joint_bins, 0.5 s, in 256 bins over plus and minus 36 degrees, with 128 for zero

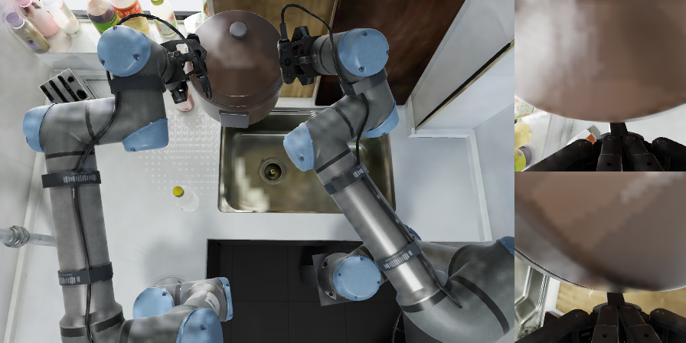R joints -65 -78 -95 -62 91 -72, 539 -164 463, 51 26 -82, 84 4 54, 0. L joints -91 -84 -82 -85 80 82, 517 95 468, 33 -17 -93, -94 -12 -31, 0. Camera 66 -12 1256, 25 -4 -97, -15 -99 0

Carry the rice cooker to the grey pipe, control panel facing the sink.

132 120 129 135 133 121 1 136 135 116 133 130 123 1
